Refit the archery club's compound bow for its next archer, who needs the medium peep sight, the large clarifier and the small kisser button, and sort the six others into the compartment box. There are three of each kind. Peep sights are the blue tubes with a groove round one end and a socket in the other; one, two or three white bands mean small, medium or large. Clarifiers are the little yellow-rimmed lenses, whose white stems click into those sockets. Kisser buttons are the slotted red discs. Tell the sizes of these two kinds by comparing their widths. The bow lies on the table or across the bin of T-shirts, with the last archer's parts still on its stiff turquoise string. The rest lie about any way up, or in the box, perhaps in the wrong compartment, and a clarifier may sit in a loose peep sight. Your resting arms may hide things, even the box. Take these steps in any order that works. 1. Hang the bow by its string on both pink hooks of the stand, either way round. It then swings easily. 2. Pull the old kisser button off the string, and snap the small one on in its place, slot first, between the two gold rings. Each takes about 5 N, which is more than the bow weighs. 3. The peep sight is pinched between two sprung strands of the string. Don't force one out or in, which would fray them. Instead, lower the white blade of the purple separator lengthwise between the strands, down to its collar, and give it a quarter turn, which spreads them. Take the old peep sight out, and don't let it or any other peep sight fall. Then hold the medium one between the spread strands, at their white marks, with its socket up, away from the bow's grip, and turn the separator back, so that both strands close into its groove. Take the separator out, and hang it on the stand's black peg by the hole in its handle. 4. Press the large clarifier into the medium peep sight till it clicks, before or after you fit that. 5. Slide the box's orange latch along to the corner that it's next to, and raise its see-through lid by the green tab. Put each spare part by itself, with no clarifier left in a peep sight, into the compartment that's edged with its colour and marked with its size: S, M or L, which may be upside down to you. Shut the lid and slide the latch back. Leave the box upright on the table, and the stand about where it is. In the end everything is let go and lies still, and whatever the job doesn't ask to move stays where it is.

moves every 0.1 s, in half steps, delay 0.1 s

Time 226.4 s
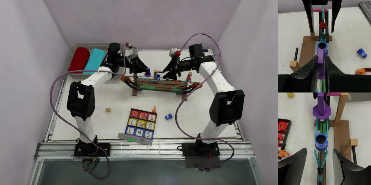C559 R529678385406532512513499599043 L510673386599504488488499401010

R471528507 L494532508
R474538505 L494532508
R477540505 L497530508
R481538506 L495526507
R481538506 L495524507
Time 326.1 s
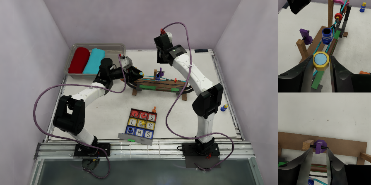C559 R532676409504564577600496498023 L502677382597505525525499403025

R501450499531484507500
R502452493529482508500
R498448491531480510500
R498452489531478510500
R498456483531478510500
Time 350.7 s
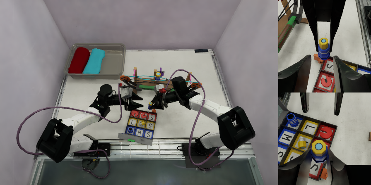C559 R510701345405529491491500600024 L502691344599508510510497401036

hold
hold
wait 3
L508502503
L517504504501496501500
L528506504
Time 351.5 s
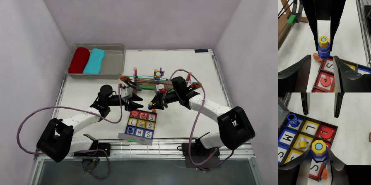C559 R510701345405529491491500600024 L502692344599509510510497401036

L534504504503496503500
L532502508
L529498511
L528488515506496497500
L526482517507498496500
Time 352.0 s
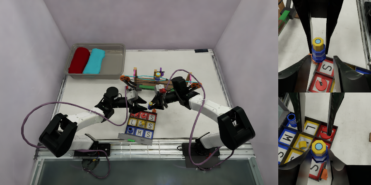C559 R510701345405529491491500600024 L508697342599513510510494401036

L526478517509498495500
L526476517507498493500
L525474515507498493500
L523474514507500493500
L519472515507500493500
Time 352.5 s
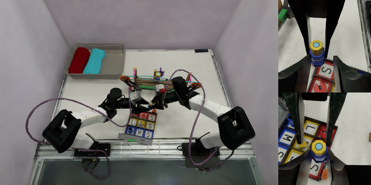C559 R510701345405529491491499600024 L511699342599513510511494401036

L514468515509500495500
L511468515509500495500
L509468513509500495500
L509470513509500495500
L508470512509500495500
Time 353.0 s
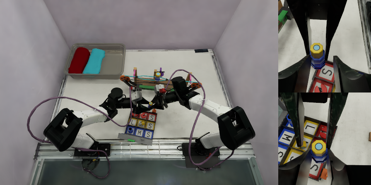C559 R510701346405529492491499600024 L512698343599513510511494401036

L507474510507500496500
L504484507
L501494501
hold
hold
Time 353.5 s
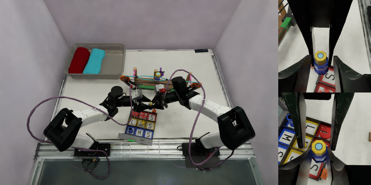C559 R510701346405529492491499600024 L513695344599510510511497401036

hold
L500500500500500500464
L501500499500500500464
L501500499500500500475
L501500499500500500484
L501502499500500500484
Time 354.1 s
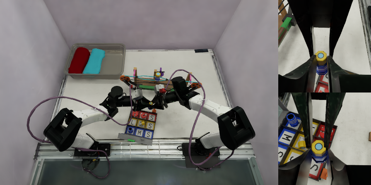C559 R510701346405529492491499600024 L513695344599510510511497401017

L501502499500500500484
L500494497499500501490
L499486499497500503490
L499472499
L499462499
L500452497
R501504501 L501442499
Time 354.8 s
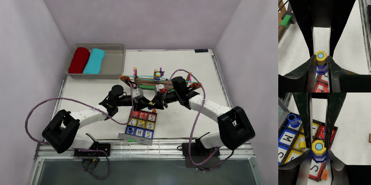C559 R510700345404527490489499599024 L512694344598515511512494401017

R503508503 L503436500506502492490
R503510503497504494490 L504432502509504489490
R501506501 L501450499507504490490
L500482497
R499496499 L499502496
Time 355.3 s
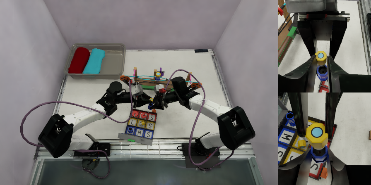C559 R511702346405530492492500600024 L513684345599510512512499401017

R497494497 L499502496
R497494497 L499502496
R496494498 L499502496
R497494500
R497494500
R497494500
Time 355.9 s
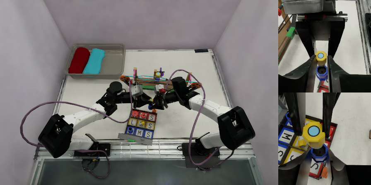C559 R511702346405530492492500600024 L513684344599510510510498401017

R496494498
R497494500
R497494500
R497494500
R499496501
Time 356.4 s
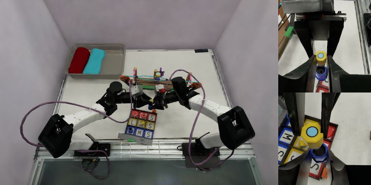C559 R510702345405530491491500600024 L513685344599510509510497401017

hold
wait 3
L487506498500502506490
L475510496498506510490
L454514494499508517490
L438512492502512520490
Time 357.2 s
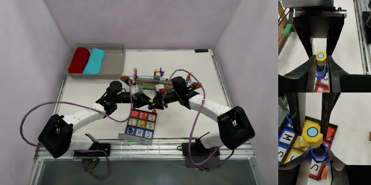C559 R510701346405529491491500600024 L511686344599514508509495401017

R500504489501496499490 L434518493506512527490
R501510475501490499490 L435528494507514534490
R501516453501480499490 L442546496505516541490
R501524434499472496490 L445560496505516547490
R503532408497464497490 L445572491503522551490
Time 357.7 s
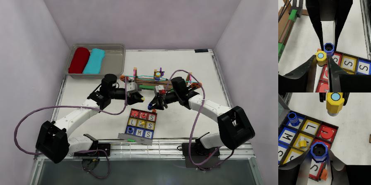C559 R510702343405529487485497599024 L500685347595529507506502400017

R505538393496458496490 L444580486501524554490
R502544384497456497490 L439574480499528552490
R505554378494456497490 L435566473498532551490
R506560386493462495490 L436552466497532544490
R510562396492466494490 L441540465494532538490
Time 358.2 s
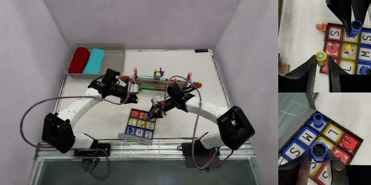C559 R507706326411530464461493592024 L492694348584554495491504400017

R512556413490474493490 L453528470493526528490
R513550426488480492490 L465518480495520521490
R518544437488486492490 L477516483495514513490
R518538446488488492490 L482514484497508508490
R517528460489492494490 L485514487495506507490
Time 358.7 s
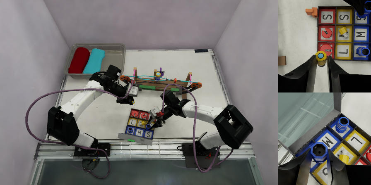C559 R507712316417531454450495586024 L488695346577563486481502402017

R514522468490494495490 L488512490496504504490
R515520472490496495490 L489512491496502504490
R517520474490496495490 L490510493
R517520474489496494490 L492510491
R515520475489496494490 L495510491
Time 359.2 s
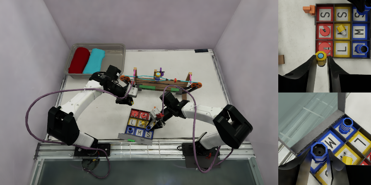C559 R507713315418531452448494585024 L487696345576563485480501402017

R514518477490498493490 L497508494
R511512482492498494490 L497508497
R506504489 L497508497
R503498497 L497506497
L499504496
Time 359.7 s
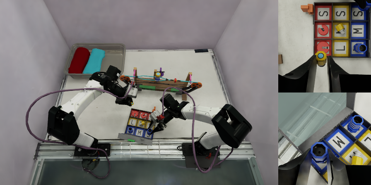C559 R509716312419531450447500585024 L486696345575564484480500402017

L499504496
R498496504 L499504496
R498496504 L500504497
R498496504
R498496504
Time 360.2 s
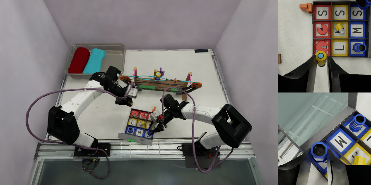C559 R509716312420531449447501585024 L486697344575564484480499402017

R498496504
R498496504
R498496504
R493504507503500503490
R490510509504502504490
R487520509
R487532509
R493542501
R497544497
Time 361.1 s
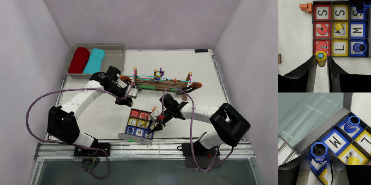C559 R507718314418530451447496585024 L486697344575564484480500402017

R499540496
R499538496
R500536494494500497490
R503536492493500495490
R505528490493500495490
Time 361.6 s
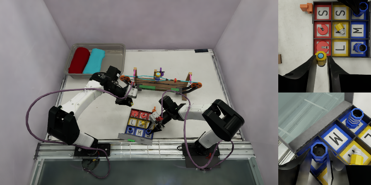C559 R507723314418530451447497585024 L486697345575564484480500402017

R505520490
R505512490
R503510492
R505512490
R505512490
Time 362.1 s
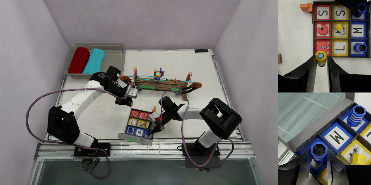C559 R507724314418530450447497585024 L486697345575564484480500402017

R503510492
R502508493
R499502496
hold
hold
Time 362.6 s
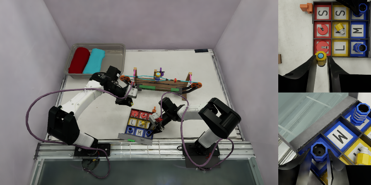C559 R507726313419530450447500585024 L486697345575564484480500402017

hold
hold
R501500501503500500514
R501500501501500499510
R501500501501500499510
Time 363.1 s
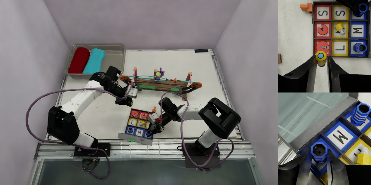C559 R507726313419530450447500585034 L486697345575564484480500402017

hold
hold
hold
R503496503
R507492507
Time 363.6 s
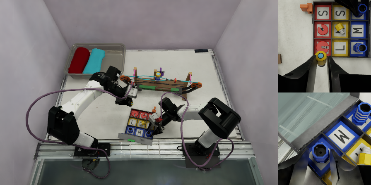C559 R508726312419530449447502585034 L486697345575564484480500402017

R510486507
R509478510
R518466514503500503500
R525458518
R530450524
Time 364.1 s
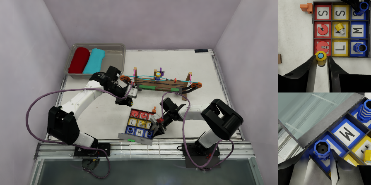C559 R511724312420532449447503585034 L486697345575564484480500402017

R534448523
R541446530500504503500
R545446537499510501500
R557448551496524498500 L504506496497500508490
R565446562497534497500 L512514492496500517490
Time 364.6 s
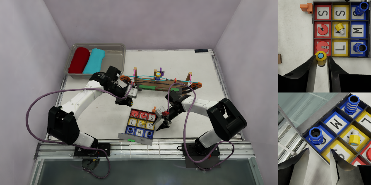C559 R518717321417533455453501588034 L486697345575564484480500402017

R579444569497544494500 L525524488496498531490
R589440570499548493500 L537532485495498539490
R599442564498552489500 L554536485501494551490
R608446558496556487500 L564538487508490556490
R614452553494562484500 L577536481516488559490
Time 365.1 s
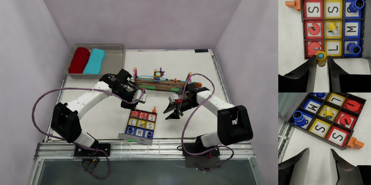C559 R535707336407534486486502599034 L493703338558579480478492403017

R618456552491566481500 L585536477523486558490
R619460553490572480500 L582542474526486552490
R622464553490576480500 L576546471528486548490
R616466546489576483500 L559550476524488541490
R611468544491574484500 L549548482523490534490
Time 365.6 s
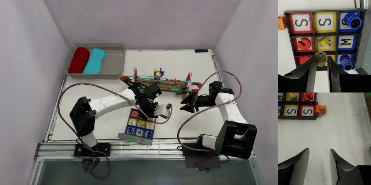C559 R558699346414542529532502595034 L509712328530595489478496403017

R599470540493566487500 L536540489517492528490
R590470536495562488500 L529534493515494522490
R577474530498550491500 L524524494512496516490
R567474526500544492500 L521518494508500512490
R553478519502532493500 L516508499507500507490
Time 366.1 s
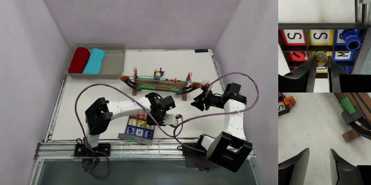C559 R572695350430547554563503578034 L513720324516599496480499402017

R543480517502526493500 L514500503506500503490
R532484514502518493500 L511498506
R526486514502512493500 L510496505
R521488514503508494500 L510496505
R521488514505508493500 L510496505
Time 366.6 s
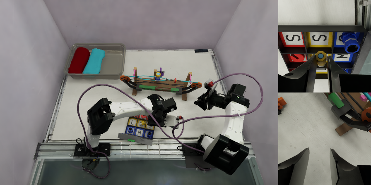C559 R575694351435547559569503573034 L514721324515599497480500402017

R519488512503508494500 L510498505
R518488514503506494500 L507500502
R516488512503506494500
R511492509503504494500
R506500503
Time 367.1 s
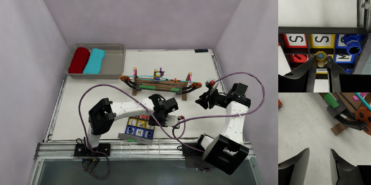C559 R577693352438548562571500571034 L515720324515599498480501402017

hold
hold
hold
hold
hold
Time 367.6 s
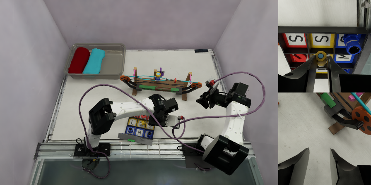C559 R577692353439548563571499570034 L515720324515599498480501402017

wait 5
L504508502
L506518503501502499490
L505530506
L502540509
L500546506
L491552502499502501490
L490552501
L490552501
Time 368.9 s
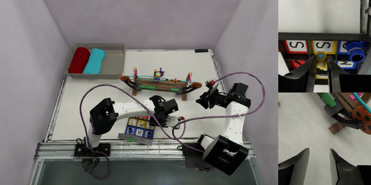C559 R577693352439548562571499570034 L516725325516599499480502402017

L490546501
L489542500497502503490
L489532500
L489526500
L489522500
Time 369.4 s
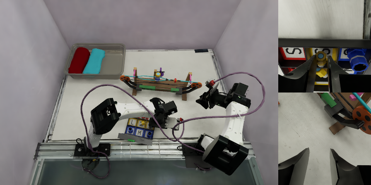C559 R577693352439548562571500570034 L516729325516599499480502402017

L487522498
L487522498
L487522498
L489518497
L493512498
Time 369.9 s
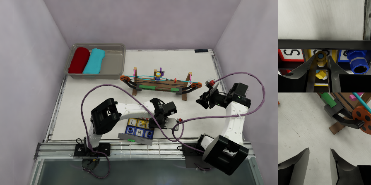C559 R577693352439548562571500570034 L515731324515599498479501402017

L499504501
hold
hold
hold
hold
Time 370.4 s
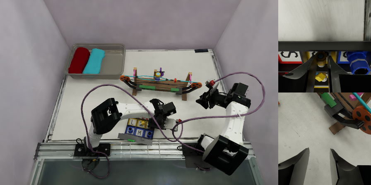C559 R577693352439548562571500570034 L515732324515599497479500402017

hold
hold
L500498500500500500514
L500498500500500500510
L500498500500500500510
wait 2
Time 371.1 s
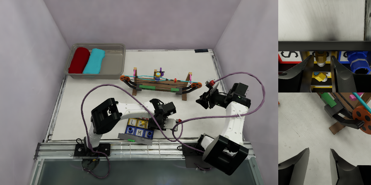C559 R577693352439548562571500570034 L515732324515599497479500402027

hold
L496490498
L493480498500500503500
L489460497498500504500
L487442495
L490414501499498501500
L491394505
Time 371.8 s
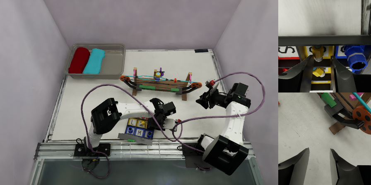C559 R577693352439548562571500570034 L513729323511599496479498402027

L488378508505482493500
L484370509509468486500
L474370505511446479500
L471370504511428474500
L466374504510418469500
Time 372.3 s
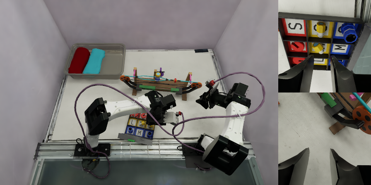C559 R577693352439548562571500570034 L511710324519598500495501400027

L463380501508414468500
L454392491506410471500
L446404479505408473500
L435418465507402478500
L428424452511396482500
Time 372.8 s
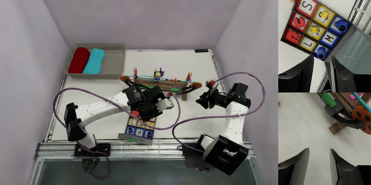C559 R577693352439548562571500570034 L505689322534592517543501410027

L429436440512400484500
L429446437514402482500
L436468445512414486500
L441486451510424491500
L454500461509442495500
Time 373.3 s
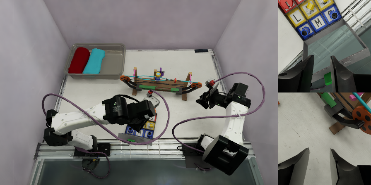C559 R577693352439548562571500570034 L495679308531589535578497437027

L463506472509454498500
L471506483511466498500
L476500489513476496500
L483498499513482496500
L487494507510486496500
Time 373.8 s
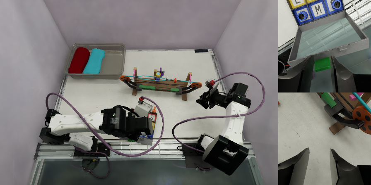C559 R577693352439548562571500570034 L492681301524589539587498450027

L490494512510490496500
L491494514511492498500
L491494514511494498500
L491494514511494498500
L491494511510496499500
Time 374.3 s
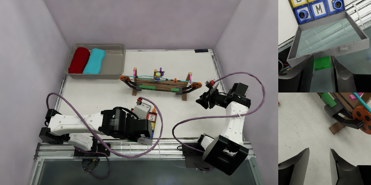C559 R577693352439548562571500570034 L491681301523588541588498453027

L494494508507496499500
L497498506
hold
hold
hold
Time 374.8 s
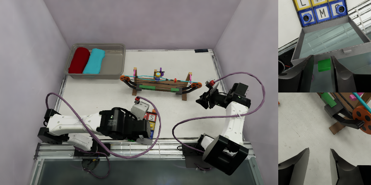C559 R577693352439548562571500570034 L490680303523586545589499455027

hold
hold
L501502499499502501526
L501502499499502501526
L501502499499502501520
hold
